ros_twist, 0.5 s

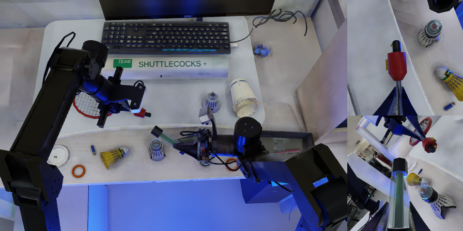R 303 -17 129, 12 99 -9, 68 -14 -72, 26. L 415 122 136, -1 -42 -91, -94 30 -13, 6. Camera 14 5 909, 43 -2 -90, -5 -100 -1

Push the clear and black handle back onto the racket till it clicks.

right_twist: {linear: {x: 0.000, y: 0.000, z: 0.000}, angular: {x: 0.00, y: 0.00, z: 0.00}}
right_gripper: {position: 0.000}
left_twist: {linear: {x: -0.061, y: -0.017, z: 0.071}, angular: {x: 0.23, y: -0.44, z: -0.46}}
left_gripper: {position: 0.000}
